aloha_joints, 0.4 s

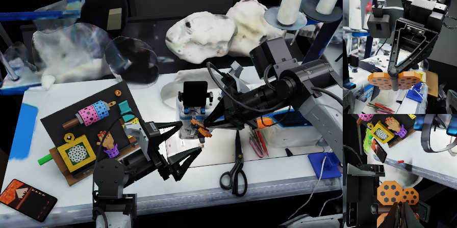R joints 15 78 86 -72 -44 26, 245 -24 293, 12 75 -65, 5 -66 -75, 5. L joints -6 52 15 58 60 -31, 217 37 282, 35 -92 17, -92 -32 22, 87. Camera -95 109 820, 58 -7 -81, -13 -99 0
[-0.113, 0.910, 0.266, 1.005, 1.055, -0.538, 0.88, 0.265, 1.361, 1.506, -1.264, -0.763, 0.451, 0.05]

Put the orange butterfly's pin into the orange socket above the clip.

[-0.208, 0.959, 0.317, 0.930, 0.959, -0.473, 0.88, 0.265, 1.361, 1.505, -1.264, -0.763, 0.451, 0.00]
